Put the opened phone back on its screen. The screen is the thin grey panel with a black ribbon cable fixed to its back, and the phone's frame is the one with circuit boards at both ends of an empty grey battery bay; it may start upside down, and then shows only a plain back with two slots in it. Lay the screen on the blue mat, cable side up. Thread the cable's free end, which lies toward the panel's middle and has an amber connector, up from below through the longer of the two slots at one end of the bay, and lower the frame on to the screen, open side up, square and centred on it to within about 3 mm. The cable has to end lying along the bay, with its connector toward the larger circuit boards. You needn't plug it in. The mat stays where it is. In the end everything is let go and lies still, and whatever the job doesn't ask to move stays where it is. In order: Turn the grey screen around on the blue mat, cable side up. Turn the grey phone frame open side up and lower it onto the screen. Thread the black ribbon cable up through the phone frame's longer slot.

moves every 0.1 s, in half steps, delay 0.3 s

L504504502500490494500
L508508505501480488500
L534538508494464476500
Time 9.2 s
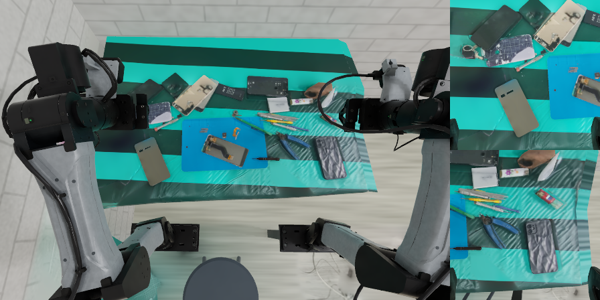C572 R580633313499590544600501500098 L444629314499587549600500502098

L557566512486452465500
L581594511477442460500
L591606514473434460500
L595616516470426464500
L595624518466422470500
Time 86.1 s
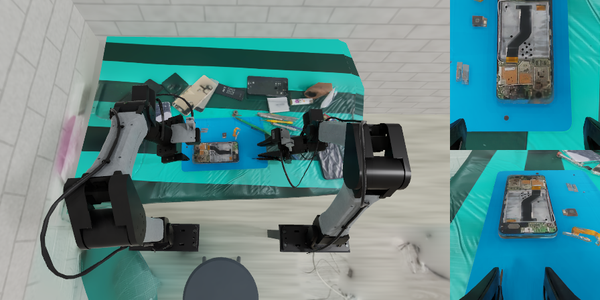C572 R528697312406535498497500600033 L471686312549587504506501400087

done
